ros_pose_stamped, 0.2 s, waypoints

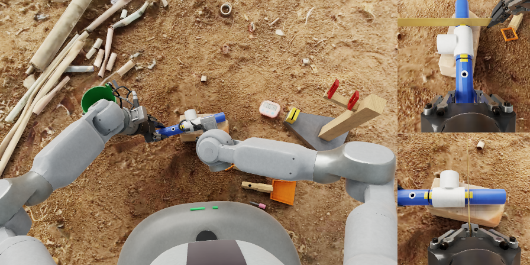R 436 -14 119, 34 3 -94, 24 -97 6, 2. L 459 137 95, 8 -47 -88, -97 -23 3, 32. Camera 148 25 1255, 26 0 -97, -2 -100 0
right_pose: {position: {x: 0.4357, y: -0.0137, z: 0.1189}, orientation: {x: 0.977, y: 0.124, z: 0.173, w: 0.008}}
right_gripper: {position: 0.0019}
left_pose: {position: {x: 0.4593, y: 0.1365, z: 0.0947}, orientation: {x: 0.764, y: -0.597, z: 0.184, w: 0.165}}
left_gripper: {position: 0.0318}

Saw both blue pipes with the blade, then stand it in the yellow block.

right_pose: {position: {x: 0.4275, y: -0.0161, z: 0.1163}, orientation: {x: 0.977, y: 0.126, z: 0.170, w: 0.008}}
right_gripper: {position: 0.0000}
left_pose: {position: {x: 0.4591, y: 0.1364, z: 0.0947}, orientation: {x: 0.764, y: -0.597, z: 0.183, w: 0.164}}
left_gripper: {position: 0.0000}
